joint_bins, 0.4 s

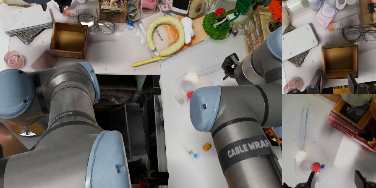R joints -43 -85 -117 -63 83 64, 428 -95 193, 15 -3 -99, -30 -95 -1, 66. L joints -32 -53 -135 -81 89 20, 245 432 192, 3 1 -100, 60 -80 1, 45. Camera 5 -6 867, 31 12 -94, 66 -74 13

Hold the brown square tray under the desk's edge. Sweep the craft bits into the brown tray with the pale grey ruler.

121 75 155 145 142 137 167 138 122 113 147 128 136 117
